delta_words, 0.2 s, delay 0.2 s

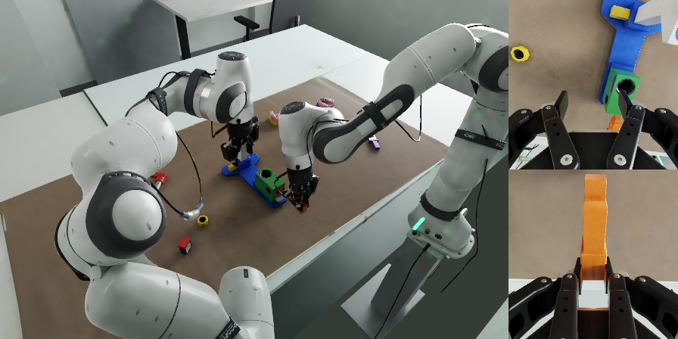R 159 791 633, 16 97 -17, 79 -2 61, 25. L -35 673 731, 5 100 3, 66 -6 75, 67. Camera 868, 0 70 71, 100 0 0

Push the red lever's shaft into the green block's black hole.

R left 15 down 4 away 2 tipnear 2 close 25 L left 57 up 11 near 4 tipnear 1 ccw 6 tipright 4 open 1
